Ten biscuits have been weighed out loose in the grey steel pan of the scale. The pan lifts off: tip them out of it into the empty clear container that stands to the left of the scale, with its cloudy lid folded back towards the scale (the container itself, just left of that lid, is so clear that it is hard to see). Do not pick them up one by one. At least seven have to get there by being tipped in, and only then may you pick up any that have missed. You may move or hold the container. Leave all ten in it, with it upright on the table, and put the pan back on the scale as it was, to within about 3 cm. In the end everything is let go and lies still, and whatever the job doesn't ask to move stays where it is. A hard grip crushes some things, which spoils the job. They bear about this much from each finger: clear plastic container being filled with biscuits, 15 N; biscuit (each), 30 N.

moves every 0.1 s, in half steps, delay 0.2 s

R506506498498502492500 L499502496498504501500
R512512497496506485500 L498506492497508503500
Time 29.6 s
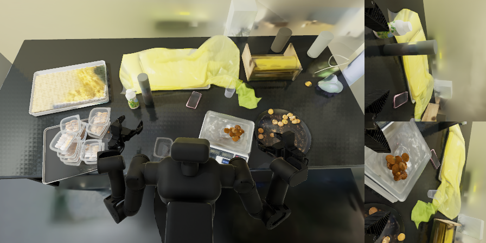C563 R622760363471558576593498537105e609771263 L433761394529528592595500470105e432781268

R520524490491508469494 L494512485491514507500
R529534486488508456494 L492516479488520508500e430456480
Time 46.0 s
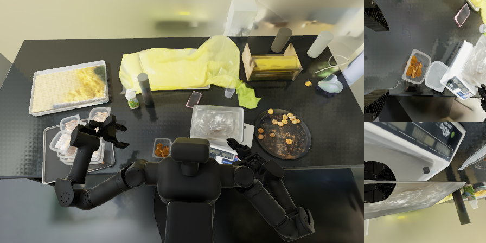C563 R581793368450538578501410544003e621734243 L426780366567574508529485406105e387737276

R536534467490512509498
R521532479493508506498
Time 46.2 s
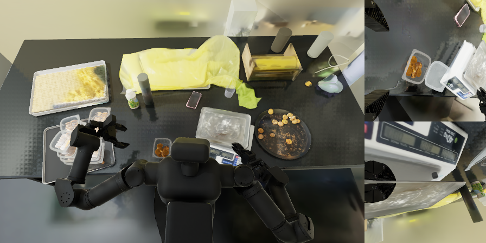C563 R588797363454540580510413549003e617731239 L426780366567574508529485406105e387737276

R506522490
R501516498
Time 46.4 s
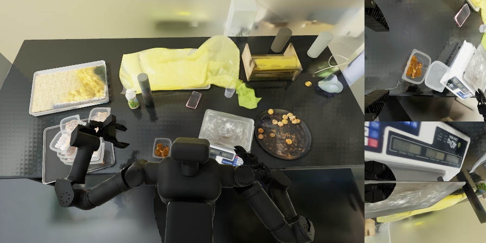C563 R591800360457541580514415551003e616731238 L426780366567574508529485406105e387737276

R499506502
R501504502
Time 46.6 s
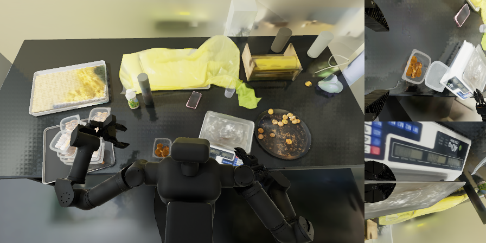C563 R592803359457542580515416552003e616731238 L426780366567574508529485406105e387737276

hold
hold
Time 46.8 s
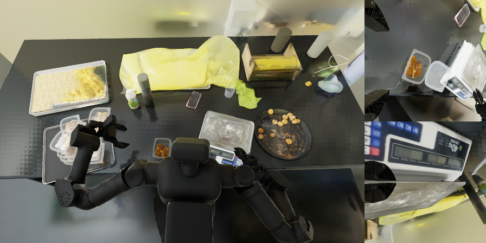C563 R592803359457541580515416552003e616732238 L426780366567574508529485406105e387737276

hold
hold
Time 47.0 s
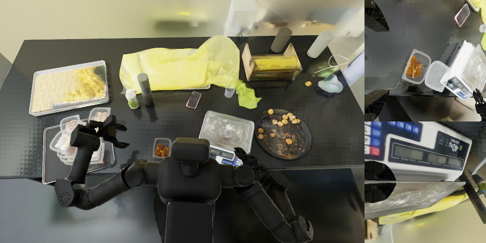C563 R592803359457541580515415551003e616732239 L426780366567574508529485406105e387737276

hold
hold
R500500500500500500515
